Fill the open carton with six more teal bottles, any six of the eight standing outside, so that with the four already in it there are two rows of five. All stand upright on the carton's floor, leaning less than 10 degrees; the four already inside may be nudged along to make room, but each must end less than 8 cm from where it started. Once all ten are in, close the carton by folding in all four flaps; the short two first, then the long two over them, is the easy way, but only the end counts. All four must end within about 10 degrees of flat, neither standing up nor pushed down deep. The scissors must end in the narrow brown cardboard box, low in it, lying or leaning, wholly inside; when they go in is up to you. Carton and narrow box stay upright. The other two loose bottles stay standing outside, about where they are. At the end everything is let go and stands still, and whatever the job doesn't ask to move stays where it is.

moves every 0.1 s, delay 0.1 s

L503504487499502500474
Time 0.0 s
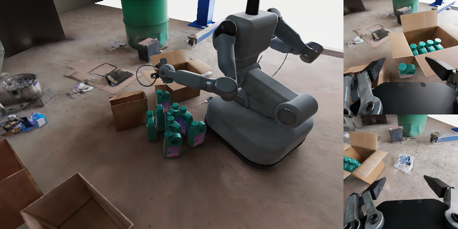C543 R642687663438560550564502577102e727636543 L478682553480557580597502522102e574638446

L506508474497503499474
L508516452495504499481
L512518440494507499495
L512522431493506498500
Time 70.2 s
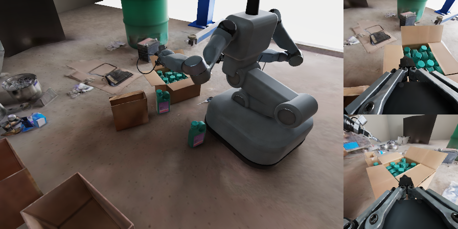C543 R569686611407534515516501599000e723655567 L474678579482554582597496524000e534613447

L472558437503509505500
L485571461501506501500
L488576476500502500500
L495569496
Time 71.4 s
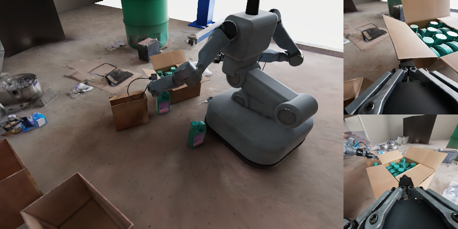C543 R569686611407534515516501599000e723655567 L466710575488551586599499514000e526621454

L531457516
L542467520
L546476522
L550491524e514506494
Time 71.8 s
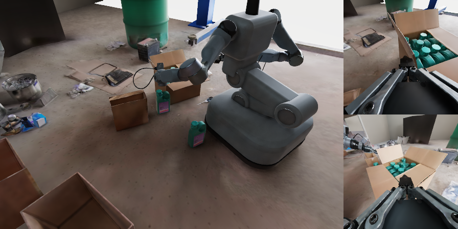C543 R569686611407534515516501599000e723655567 L480697583488551585599500514000e531617449

L551500524e508510498
L548516522
L545526521
L534535515
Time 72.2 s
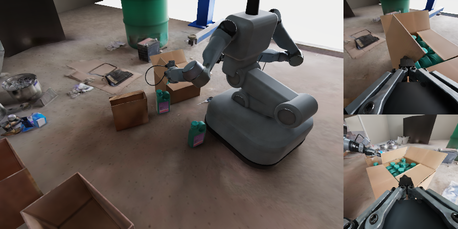C543 R569686611407534515516501599000e723655567 L498702591487550586599500514000e533621450

L526538511
L512534505
L506528502
L500515500
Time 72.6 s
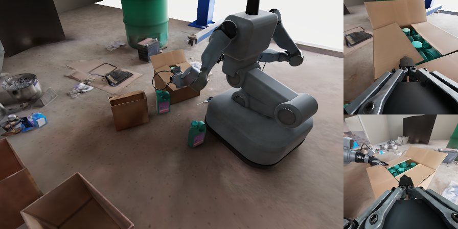C543 R569686611407534515516501599000e723655567 L506714595489550586599500513000e532628453

L499506499
L498502499
L498502499
L498502498
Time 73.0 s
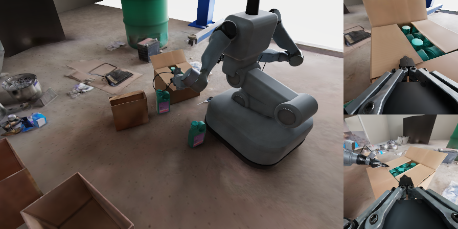C543 R569686611407534515516501599000e723655567 L506715595489550586599499513000e533630454

L498501499
L498502499e505503499
L499502498e505503499
L498501498
L498501498
L499502498
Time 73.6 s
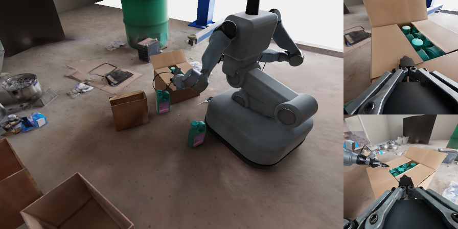C543 R569686611407534515516501599000e723655567 L506715595489550586599500513000e534631454

L499502498
L499502498
L499502498
L499502498
L499502499
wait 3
R496500511500498500500 L500487494
R491500522 L501474489
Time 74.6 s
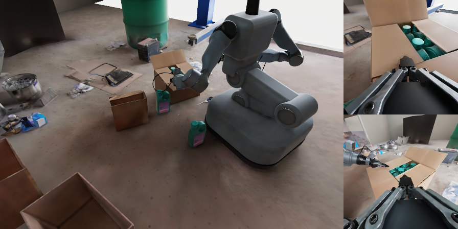C543 R568685611407534513515502599000e721657570 L505714594488550586599499514000e535627452

R485500541501496500500 L504467472502500501500
R480500550500494500500 L506467456504500501500
R478499562502495500500 L508482439505500500500
R477499563502495500500 L506490432506499501500e553471473
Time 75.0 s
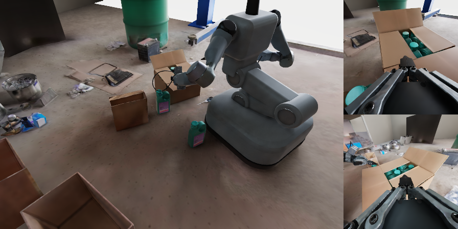C543 R561685629406534506507502600000e712665584 L508701579489544589599500513000e543615444

R477500563502494499500 L503509427505498501500e549484481
R477500564502494499500 L502519430505498501500
R477502564501495500500 L501534444503499501500
R477505563500495500500 L501543458502499500500e525530502
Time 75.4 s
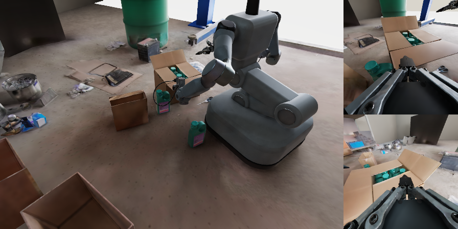C543 R551685653406534498498501600000e698671606 L510707552487536592599501513000e558612438

R477510561500494500500 L498537487e522541506
R477513561501494500500 L494530509
R478522558500495499500 L493517529
R479528556500496499500 L493513535e503534513
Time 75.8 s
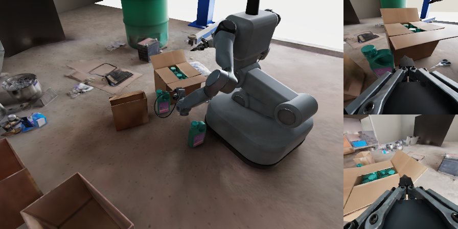C543 R542690676406534489489500599000e682669625 L509720553487536592599500514000e563624440

R482534548499496499500 L495491528e508517505
R485536542499497499500 L495473517
R480533528499498498500 L494458515
R474528515 L493452517
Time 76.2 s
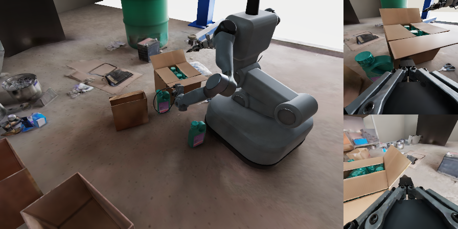C543 R535703692407534485484501599000e665665636 L507713561486536592599499515000e564627441

R469519502 L488453527
R468515497 L485459534
R479501493 L482468542e482510507
R491489490 L480475547e477520512
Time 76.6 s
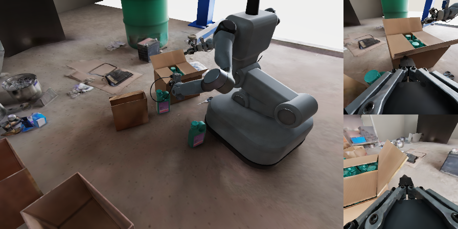C543 R523708691408535484484502599000e655664637 L501699572487537592599500514000e558624442

R504477483 L478487549
R512471476 L479498548
R516471467 L480515543
R517475462 L481525539
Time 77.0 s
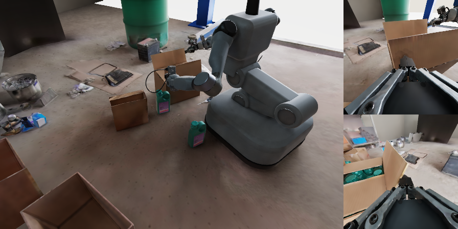C543 R527699683408536485485502599000e663667633 L492698591487535593599500514000e547634449

R518485457 L485533530
R519492456 L488535522
R520503456 L492530513
R519511457 L496524507
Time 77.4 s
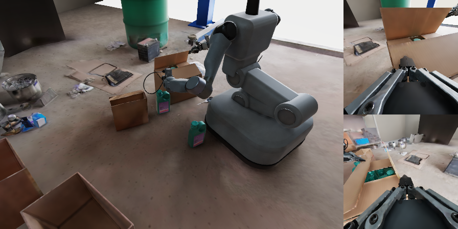C543 R534696667408535485484501599000e676671624 L488711600487535593599500514000e541645459

R518521463 L498512503
R516528467 L499504501e504506503
R513532476 Le503504501
R510532480 L499499501
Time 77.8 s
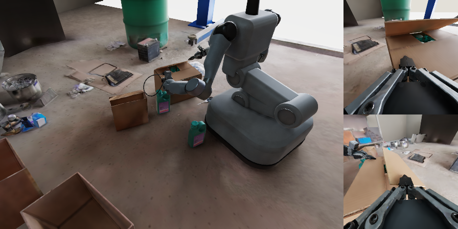C543 R540706654407534485484501599000e684673615 L488715601487535593599500514000e541648461

R506527489 L499499501
R503523492 L499499500
R502513497
R501507498
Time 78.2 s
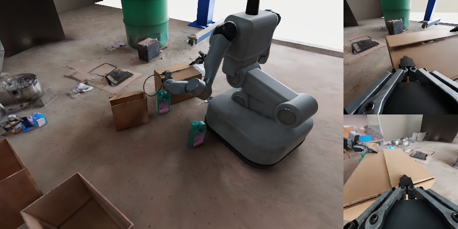C543 R542714651407535484484501599000e685674612 L487714601487535593599500514000e542649461

R500502499
R500502499
R500501499
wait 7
R507489498 L499486496
R513477497500499499500 L499473491
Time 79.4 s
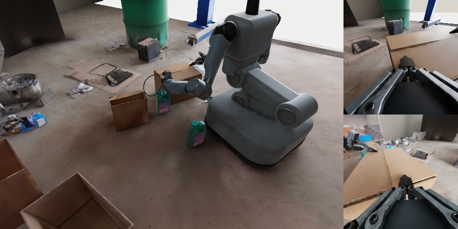C543 R543713650408535484484501599000e688674612 L487713600487535593599500514000e541646460

R524483487501497498500 L488466483
R531494477502496496500 L478466476
R541516461501495493500 L464472470
R545526454502493492500 L459477469
